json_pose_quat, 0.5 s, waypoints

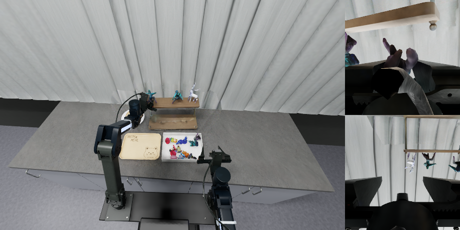R 244 -236 276, 100 3 -6, -3 100 -1, 84. L 585 133 305, 91 -37 -19, 40 91 9, 31. Camera -107 -34 987, 63 2 -77, 2 -100 0
{"right": {"position": [0.244, -0.236, 0.276], "rotation": [0.685, -0.015, 0.729, 0.008], "gripper": 0.084}, "left": {"position": [0.585, 0.133, 0.305], "rotation": [0.630, 0.184, 0.749, -0.095], "gripper": 0.031}}

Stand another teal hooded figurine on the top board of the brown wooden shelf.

{"left": {"position": [0.611, 0.132, 0.290], "rotation": [0.642, 0.183, 0.739, -0.086], "gripper": 0.000}}
